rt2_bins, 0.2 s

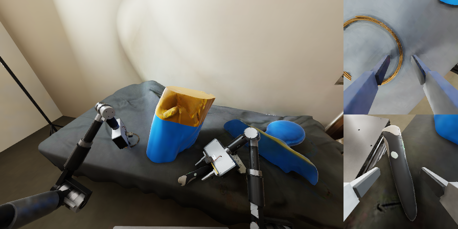R 450 -147 19, -18 66 -73, 97 26 0, 67. L 604 258 20, 8 -19 -98, -93 -38 0, 36. Base. Camera 139 1 588, 81 0 -58, 1 -100 1

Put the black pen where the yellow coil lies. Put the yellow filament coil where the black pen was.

0 125 131 125 128 129 130 172 127 127 123 128 127 128 255 128 128 128
